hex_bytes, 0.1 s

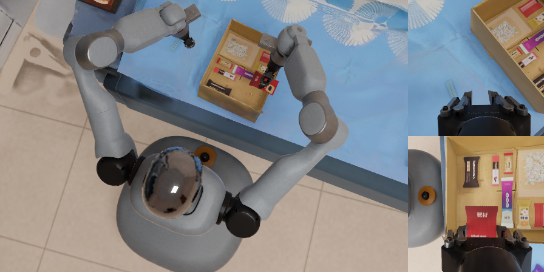R 224 1589 515, -19 97 -16, 41 23 88, 56. L -54 1609 681, 18 98 11, 52 0 -85, 32. Camera 1737, 0 98 19, 100 0 0

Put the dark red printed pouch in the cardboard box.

85E7C781181C7F97EE84779272A85B84F8356D7AC8
